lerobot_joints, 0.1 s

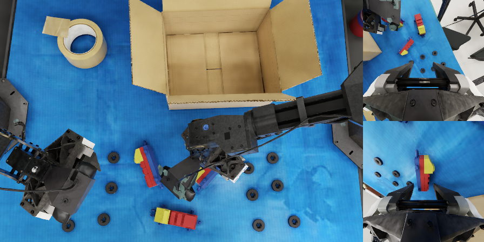R joints 8 28 5 8 75 -44, -82 -94 31, -10 -30 -95, 65 70 -29, 56. L joints -27 -20 43 0 39 0, -151 182 149, -21 -41 -89, -89 46 0, 56. Camera -162 14 789, 21 -2 -98, 2 -100 2
{"right_j1.pos": 8.4, "right_j2.pos": 27.8, "right_j3.pos": 4.5, "right_j4.pos": 8.3, "right_j5.pos": 74.7, "right_j6.pos": -43.6, "right_grip.pos": 100, "left_j1.pos": -27.4, "left_j2.pos": -19.9, "left_j3.pos": 43.1, "left_j4.pos": 0.1, "left_j5.pos": 38.8, "left_j6.pos": 0.0, "left_grip.pos": 100}

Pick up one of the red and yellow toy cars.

{"right_j1.pos": 8.7, "right_j2.pos": 28.1, "right_j3.pos": 4.6, "right_j4.pos": 8.3, "right_j5.pos": 74.6, "right_j6.pos": -43.7, "right_grip.pos": 100, "left_j1.pos": -27.4, "left_j2.pos": -19.9, "left_j3.pos": 43.1, "left_j4.pos": 0.1, "left_j5.pos": 38.8, "left_j6.pos": 0.0, "left_grip.pos": 100}
